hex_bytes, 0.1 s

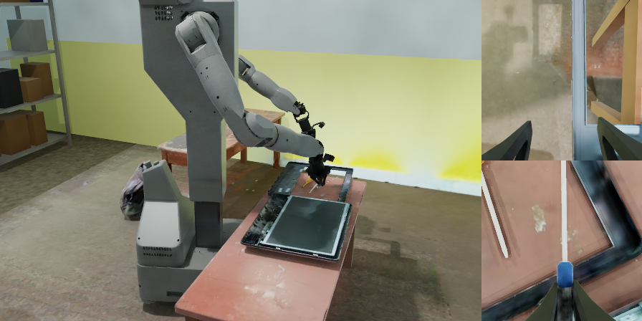R 375 800 1880, 27 91 31, 72 2 -70, 13. L 408 765 2363, 41 90 -13, -32 1 -95, 57. Base. Camera 893, 0 34 94, 100 0 0

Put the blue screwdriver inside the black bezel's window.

91879389985A7FB71FFFF80080080080080080059C800800800
